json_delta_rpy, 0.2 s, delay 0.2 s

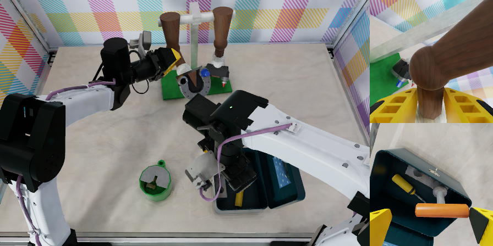R 198 -88 122, -3 -5 -100, 82 56 -5, 93. L 512 40 180, 52 -84 -16, -26 -33 91, 30. Camera 1 -3 701, 49 2 -87, 0 -100 -2

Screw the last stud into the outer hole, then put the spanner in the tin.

{"right": {"position": {"x": -0.3, "y": -0.4, "z": -5.6}, "grip": 1.00}, "left": {"grip": 0.00}}
